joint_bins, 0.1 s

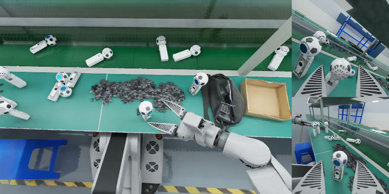R joints -129 -66 19 -109 42 5 46, 415 -209 174, 46 78 -43, 87 -48 7, 99. L joints 134 45 -34 -84 -74 10 -49, 413 506 151, 91 -36 -23, -18 -82 54, 100. Camera 237 -184 766, 39 4 -92, 4 -100 -3

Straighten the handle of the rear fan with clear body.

128 128 128 128 128 128 128 213 136 125 121 127 128 128 122 213
